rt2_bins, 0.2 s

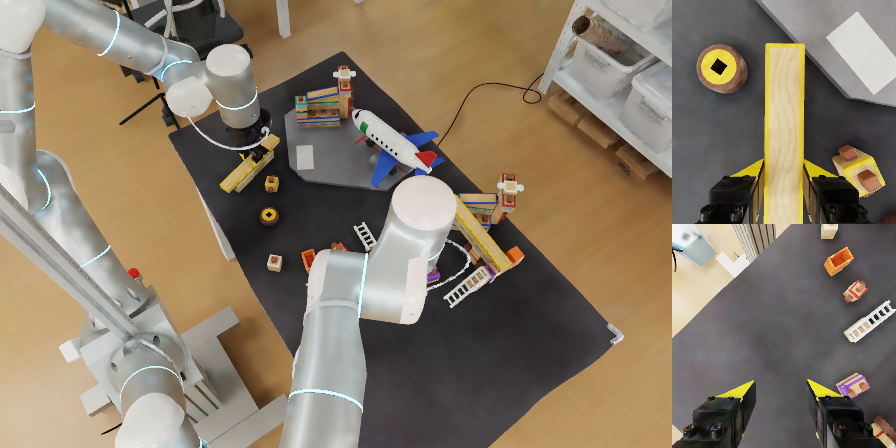R 534 -334 217, 0 0 -100, 70 71 0, 46. L 491 273 54, 1 0 -100, 34 -94 0, 31. Camera 181 -611 1260, 28 41 -87, 83 -56 0

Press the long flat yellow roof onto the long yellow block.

0 128 128 128 128 128 128 114 127 128 126 128 128 128 255
